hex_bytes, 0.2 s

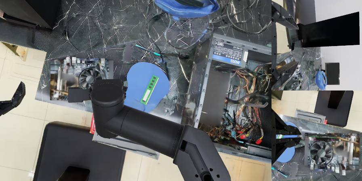R -34 858 34, 1 100 -1, -3 1 100, 9. L -391 794 107, 34 25 91, 93 3 -36, 108. Camera 950, 7 100 6, 100 -7 0

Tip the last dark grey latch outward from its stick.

82D7F08097DC80E861E6F800800800800800800000
